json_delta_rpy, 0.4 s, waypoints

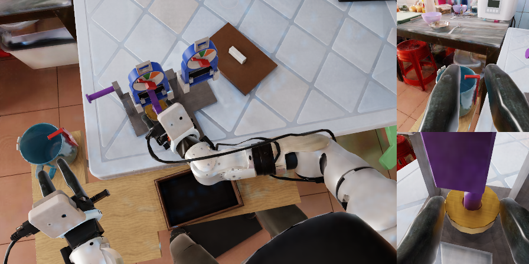R 358 5 58, 95 8 -31, 8 -100 -2, 47. L 317 202 194, 100 -2 -9, -2 -100 0, 21. Camera 141 43 680, 21 -13 -97, -54 -84 0

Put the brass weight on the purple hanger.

{"right": {"position": {"x": -0.7, "y": -0.9, "z": -3.4}, "rotation": {"roll": -0.3, "pitch": 0.5, "yaw": 0.3}, "grip": 0.03}, "left": {"position": {"x": 0.4, "y": 0.8, "z": -0.1}, "rotation": {"roll": -0.1, "pitch": -0.2, "yaw": 0.2}, "grip": 0.27}}
